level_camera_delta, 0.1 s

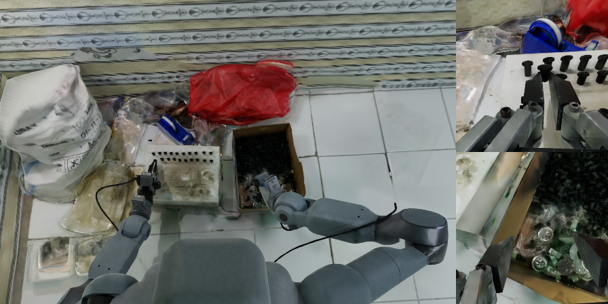R 115 1351 337, -25 86 44, 87 0 49, 60. L -285 1414 451, 11 33 94, 99 2 -12, 8. Camera 1552, 0 94 33, 100 0 0

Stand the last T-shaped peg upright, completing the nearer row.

R500500500500500500501 L497502499500497499495
